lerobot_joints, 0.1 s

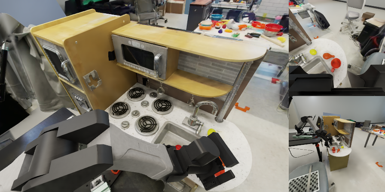R joints -37 153 99 19 1 0, 497 -374 105, 65 -50 -58, -61 -79 0, 74. Camera 229 -325 661, 53 48 -70, 62 -78 -6
{"j1.pos": -36.9, "j2.pos": 152.9, "j3.pos": 99.2, "j4.pos": 18.5, "j5.pos": 0.7, "j6.pos": 0.5, "grip.pos": 100}

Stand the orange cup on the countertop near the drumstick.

{"j1.pos": -36.8, "j2.pos": 153.4, "j3.pos": 98.8, "j4.pos": 18.3, "j5.pos": 0.5, "j6.pos": 0.7, "grip.pos": 100}
